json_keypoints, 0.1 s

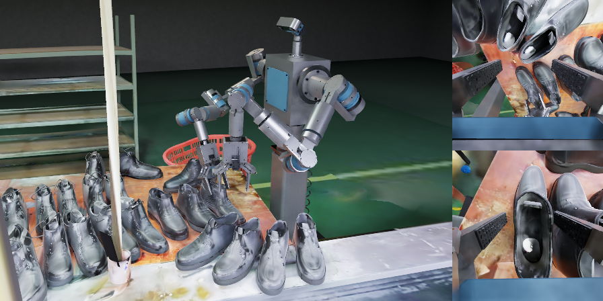R 415 131 99, -14 44 -89, 96 29 -1, 86. L 457 402 232, -4 -17 -98, 96 -26 1, 91. Camera 956 1671 887, -33 -88 -34, -94 35 0
{"right": {"points": [432.1, 78.1, 205.9, 364.4, 115.3, 99.8, 465.6, 146.4, 99.1]}, "left": {"points": [461.2, 422.3, 350.3, 510.1, 387.3, 232.6, 403.3, 416.6, 231.6]}}

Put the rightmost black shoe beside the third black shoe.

{"right": {"points": [438.7, 60.3, 238.1, 368.7, 96.9, 132.1, 474.7, 129.2, 131.1]}, "left": {"points": [461.3, 422.2, 350.5, 511.4, 386.9, 232.8, 402.4, 416.9, 231.8]}}
